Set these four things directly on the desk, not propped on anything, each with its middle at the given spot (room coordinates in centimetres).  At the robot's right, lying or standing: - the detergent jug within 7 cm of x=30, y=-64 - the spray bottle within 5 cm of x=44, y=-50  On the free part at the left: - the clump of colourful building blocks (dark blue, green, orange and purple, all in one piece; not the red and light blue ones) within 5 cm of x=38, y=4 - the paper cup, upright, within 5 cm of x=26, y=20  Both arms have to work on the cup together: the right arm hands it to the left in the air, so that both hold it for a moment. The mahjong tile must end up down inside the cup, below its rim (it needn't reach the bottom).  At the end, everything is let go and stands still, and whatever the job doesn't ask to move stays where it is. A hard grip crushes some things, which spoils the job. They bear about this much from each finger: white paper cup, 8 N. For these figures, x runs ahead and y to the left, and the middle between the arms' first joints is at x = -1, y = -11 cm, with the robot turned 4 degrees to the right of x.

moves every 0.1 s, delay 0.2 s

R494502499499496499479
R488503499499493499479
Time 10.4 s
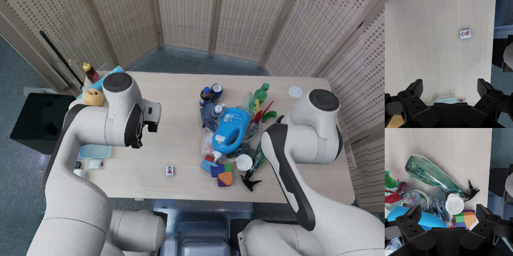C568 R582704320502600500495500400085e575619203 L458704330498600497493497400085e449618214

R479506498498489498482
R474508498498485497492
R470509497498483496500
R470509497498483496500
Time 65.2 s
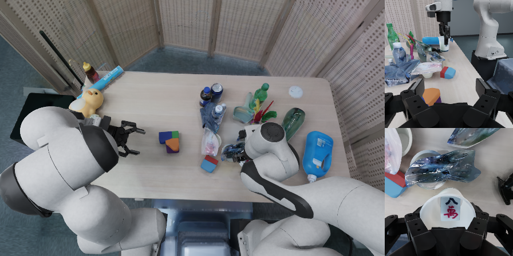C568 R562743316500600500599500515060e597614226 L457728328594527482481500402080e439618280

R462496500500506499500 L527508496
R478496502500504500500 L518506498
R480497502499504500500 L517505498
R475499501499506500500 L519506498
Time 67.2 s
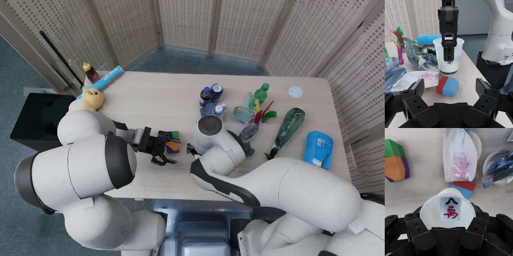C568 R516738319500600500599500485060e579610243 L492739322594528482482499402080e448616278

R493500500 L505502500
R492500500499502500500 L505502500
R494500499 L504502500
R497499500 L502502500
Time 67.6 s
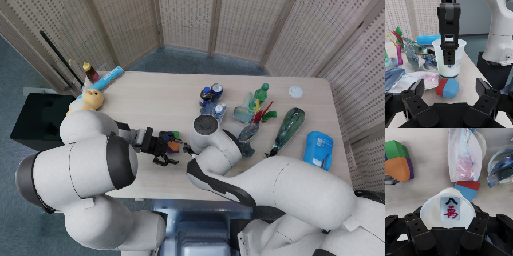C568 R513738319500600500599500483060e578610244 L494739322594528482482499402080e449616278

hold
hold
hold
hold
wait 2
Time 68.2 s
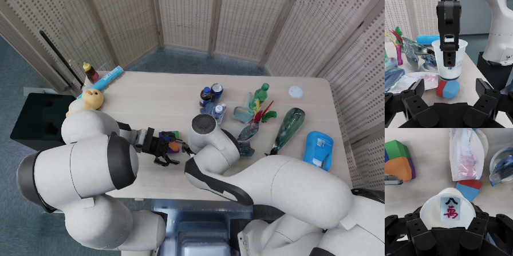C568 R512738319500600500598500482060e577610244 L495739322594528482482500402080e449616278

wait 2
L510501499
L519502497
L526505495
L522505496
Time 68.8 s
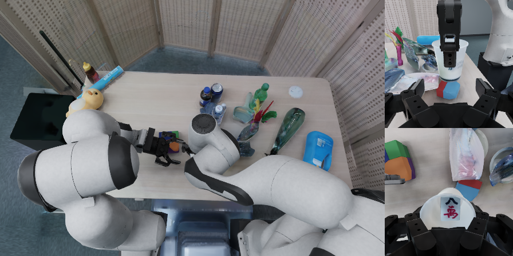C568 R512737319500600500598500482060e577610244 L497740322595527482482500402080e450616279

L517504498
L513503498
L511503498
L509502499
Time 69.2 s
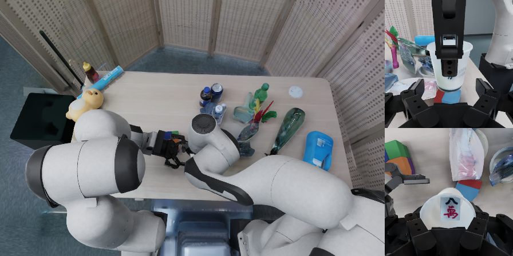C568 R512737319500600500598500482060e577610244 L506742320595527482482500402080e452616279

L507502499
L507502499
L507503499
L507502499
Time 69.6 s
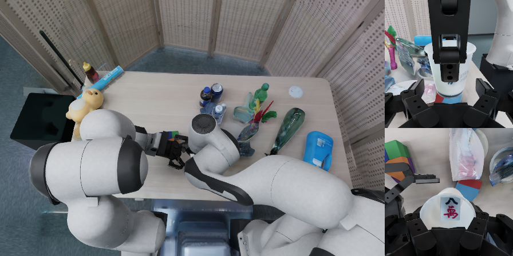C568 R512737319500600500598500482060e577610244 L509742319595527482482500402080e454616280

L505502499
L503501500
hold
L501500500500500501476
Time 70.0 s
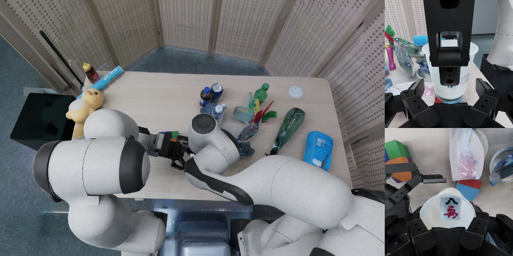C568 R512737319500600500598500482060e577610244 L512743319595527482482500402080e455617280

L501500500500500501476
L501499500500500500479
L500499499500500500488
hold
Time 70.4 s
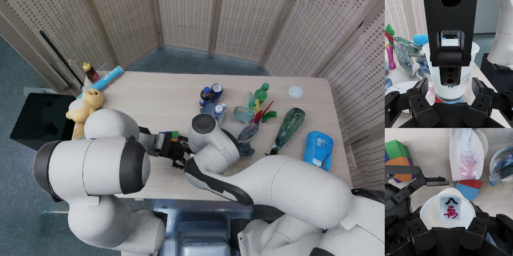C568 R512737319500600500598500482060e577610244 L512743319594528482482500402064e455617280

hold
hold
hold
R500503500
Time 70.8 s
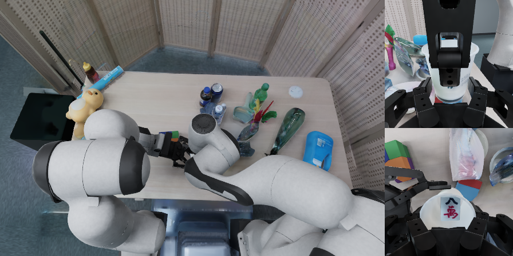C568 R512737319500600500598500482060e577610244 L512743319594528483482500402056e455617280

R500506500
R500509500
R499510500
R499508500
R499504500
hold
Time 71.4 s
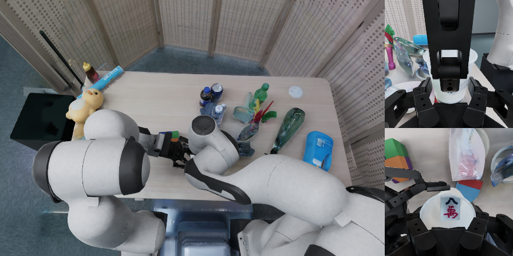C568 R512740319500600500598500482060e575611245 L512743319594528482482500402056e455617280

hold
hold
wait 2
R500502500
R500504500
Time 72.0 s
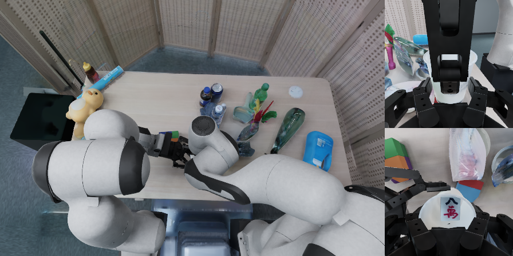C568 R512741319500600500598500482060e575611246 L512743319594528482482500402056e455617280

R500503500
hold
hold
hold
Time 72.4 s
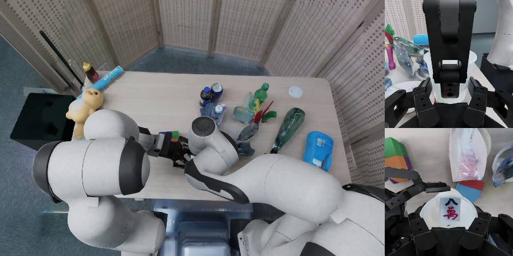C568 R512742319500600500598500482060e574611246 L512743319594528482482500402056e455616280

R500499500500500500510
R500499500500500500510
R500499500500500500508
L499503500
L499502500
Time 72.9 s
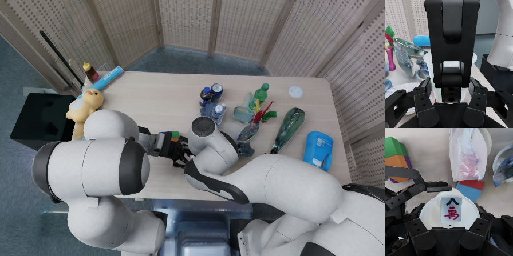C568 R512742319500600500598500482071e574611246 L512743319594528482482500402056e455616280

hold
R500490500
R500481500
R501470500
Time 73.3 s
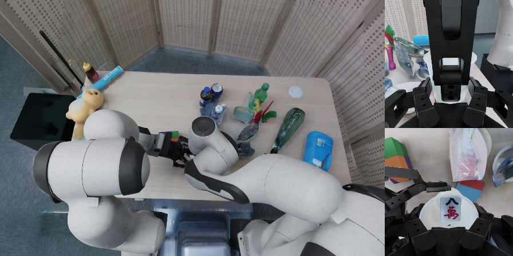C568 R512741319500600500598500482071e575611246 L512743319594528482482500402056e455616280

R502466500
R502472500
R512477501
R522480502
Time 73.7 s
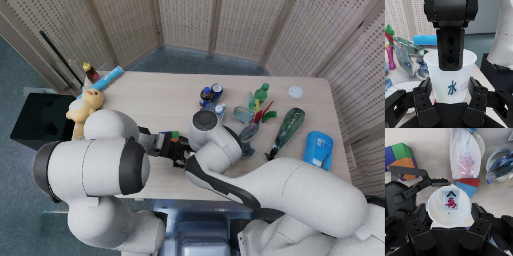C568 R512729319499600500598501482071e582610240 L512743319594528482482500402056e455616280

R524480503
R527484503 L493502499500502500500
R531492503 L486503498500505500500
R534494503 L482503499500505499500
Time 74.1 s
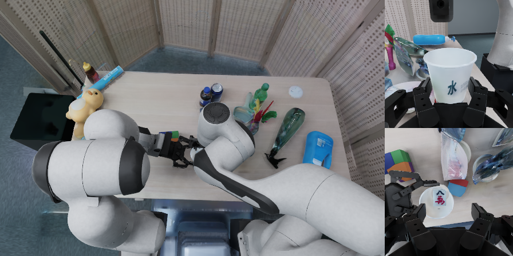C568 R520720320499600500598501482071e589611234 L512743318594528482481500402056e454617280

R531491503 L475503499500508499500
R528491502 L469505496500511500500
R527493503 L467505498499511500500
R521496502 L468505498499511499500
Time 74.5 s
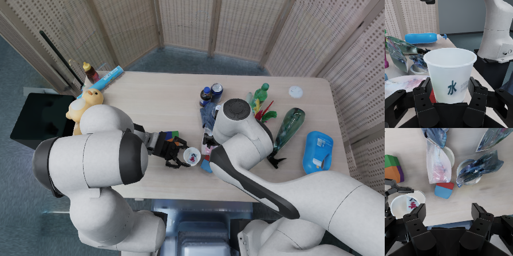C568 R532716321499600500598501482071e596613227 L503745317592529472471500404056e453619285

R514497501 L468505495500512499500
R511497501 L465505497500512500500
R509498501 L478502499500506500500
R505499500 L479502498500507499500
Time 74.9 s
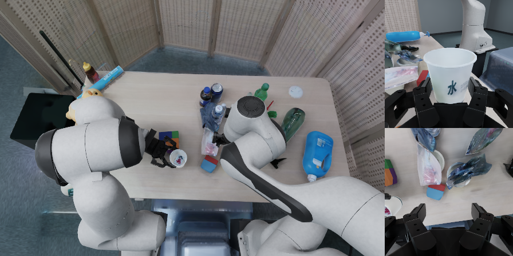C568 R540714321499600500598501482071e599615223 L489748316586528457455500411056e450623292

L474505495500510499500
L463507497499512500500
L477503500499507500500
L480502498500507500500
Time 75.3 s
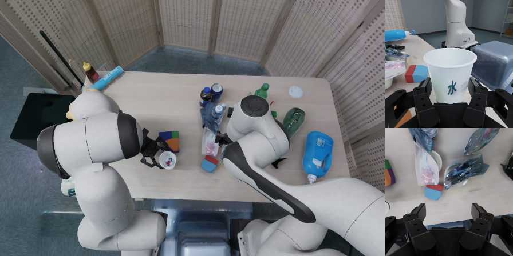C568 R542714321499600500598501482071e600615222 L477750315579528446444500417056e448626297

L475503497500510500500
L463506497499512499500
L476503500499507499500
L479505498500507500500
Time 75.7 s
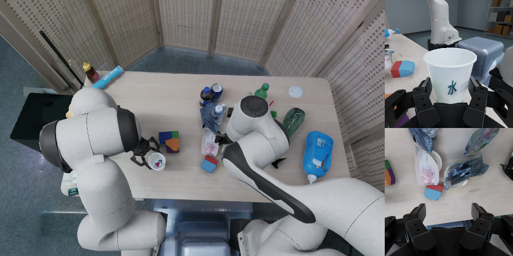C568 R542714321500600500598500482071e600615222 L466752314571529436433500426056e446630301

L475505496501510500500
L465508497500512500500
L478505500499506499500
L485509500499505499500
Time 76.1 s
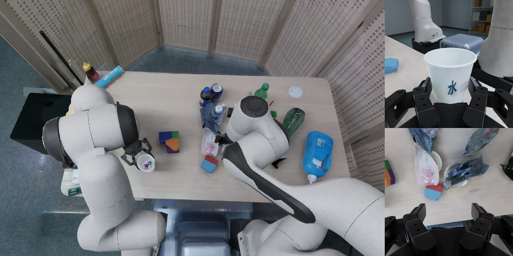C568 R542714321500600500598500482071e600615222 L455755313562529427424500435056e444634306

L487513498500505500500
L485516499500506500500
L488512500500504500500
L490507501500503500500
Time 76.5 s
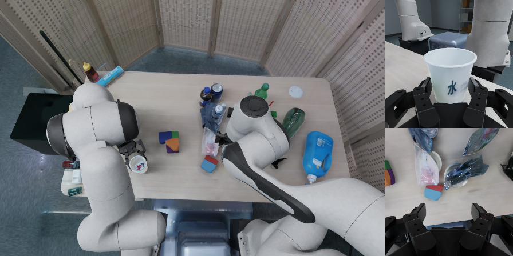C568 R542714321500600500598500482071e600615222 L447760312555528422418500442056e443640310

L495503501
L497505500
L498506500500501500500
L497507500
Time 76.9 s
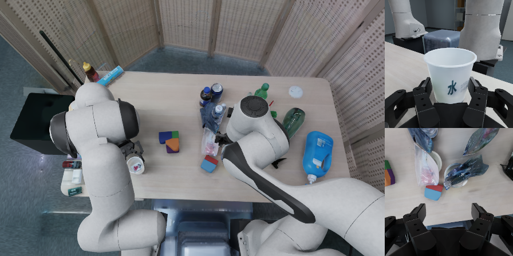C568 R542714321500600500598500482071e600615222 L443763312553528420416500445056e442643313

L497506501500502500500
L497506501
L497506501
L498504500
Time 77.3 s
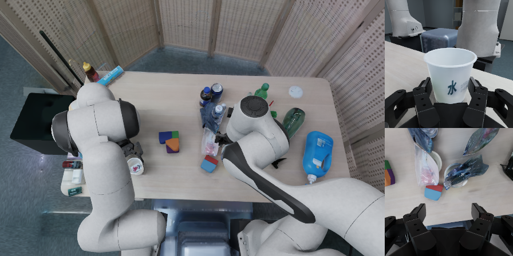C568 R542714321500600500598500482071e600615222 L442766312551528419415499447056e442645314

hold
hold
hold
hold
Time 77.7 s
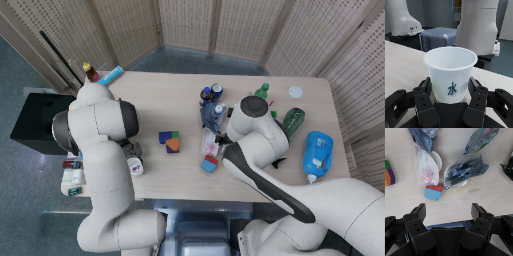C568 R542714321500600500598500482071e600615222 L441767312551528418415499447056e441646315

L500500501500501500523
L500500501500501500523
L500500501500500500521
L500500500500500500513
hold
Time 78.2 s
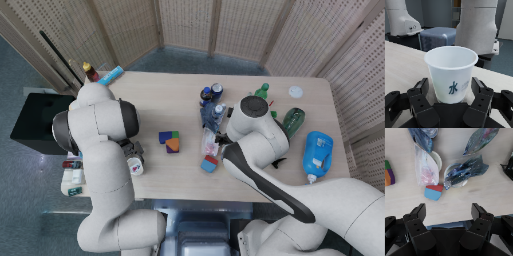C568 R542714321500600500598500482071e600615222 L441767312550528418415500448072e441646315

hold
hold
L495497508
L489494516
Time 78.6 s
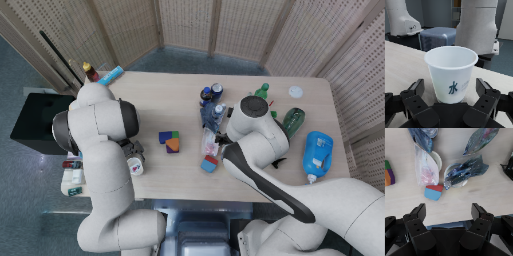C568 R542714321500600500598500482071e600615222 L441767312550528418415499448080e441646315

L483489525
L481487527
L484489524
L486475521
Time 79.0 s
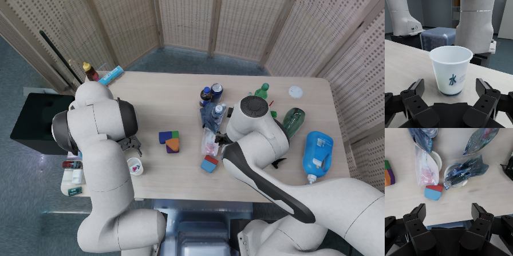C568 R542714321500600500598500482071e600615222 L437764319550528418415500448080e440647316

L487461519
L488451518
L490453514
L494468508
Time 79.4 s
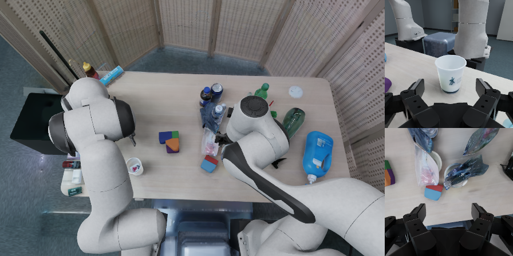C568 R542714321500600500598500482071e600615222 L431752329550528418415500448080e438647315

L495479506
L497491503
L499497500
hold
